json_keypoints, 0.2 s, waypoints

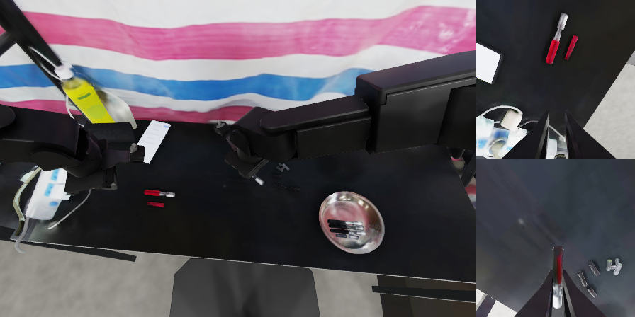R 458 -6 76, -1 0 -100, 71 -70 0, 9. L 409 302 121, 0 0 -100, -97 -23 0, 17. Base. Camera 219 23 556, 50 0 -87, -1 -100 0
{"right": {"points": [458.7, -6.2, 195.9, 447.6, 3.9, 76.0, 468.4, -16.7, 75.9]}, "left": {"points": [408.8, 301.9, 241.2, 390.6, 297.8, 121.2, 426.7, 306.1, 121.2]}, "base": [0.0, 0.0, 0.000]}

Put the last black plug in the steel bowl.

{"right": {"points": [447.2, -19.7, 197.7, 438.9, -11.3, 77.8, 454.3, -24.1, 77.5]}, "left": {"points": [408.6, 301.8, 241.0, 390.3, 297.9, 121.0, 426.5, 306.3, 120.9]}}
